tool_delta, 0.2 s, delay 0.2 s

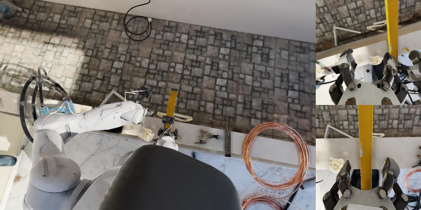R 62 1142 135, 9 87 49, 98 0 -18, 94. L -74 1055 250, 20 94 29, 90 -7 -42, 81. Camera 1214, 0 97 25, 100 0 0

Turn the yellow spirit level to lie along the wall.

R525548462501501500526 L491498505507500502503
